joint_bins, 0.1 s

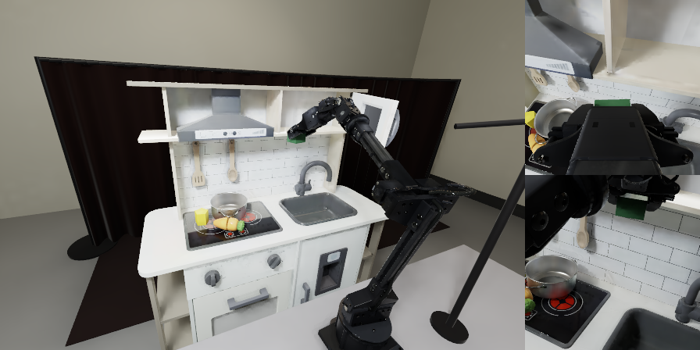R joints -13 -12 -13 24 64 -25, 340 -23 271, 81 19 -55, 21 -98 -2, 39. Camera -197 337 396, 84 -40 -37, -42 -91 3

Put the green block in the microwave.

125 130 122 123 130 132 141
